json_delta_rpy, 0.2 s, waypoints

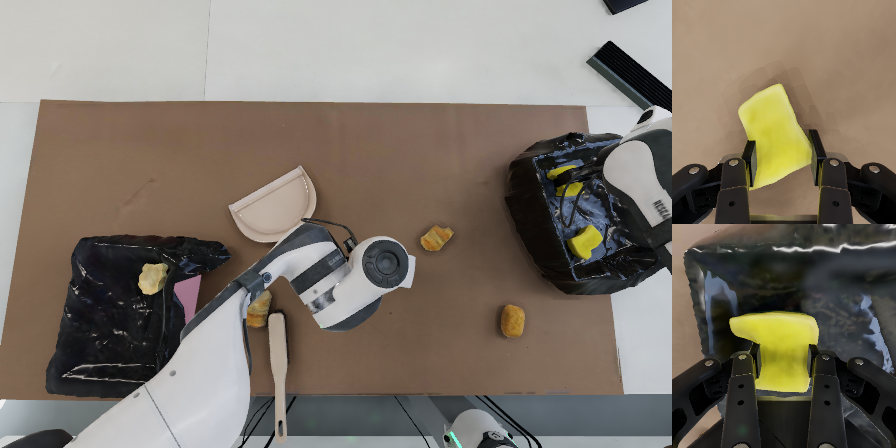R 679 -568 112, 0 -1 -100, 22 -97 1, 40. L 477 -71 23, 0 0 -100, -83 -56 0, 41. Camera 474 6 761, 14 -2 -99, 0 -100 2

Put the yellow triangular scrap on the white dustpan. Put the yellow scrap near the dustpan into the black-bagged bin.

{"right": {"position": {"x": -2.0, "y": 1.0, "z": 1.0}, "rotation": {"roll": 0.1, "pitch": 0.0, "yaw": 0.0}, "grip": 0.00}, "left": {"position": {"x": 1.1, "y": -1.2, "z": 1.3}, "rotation": {"roll": 0.0, "pitch": 0.0, "yaw": -0.1}, "grip": 0.01}}
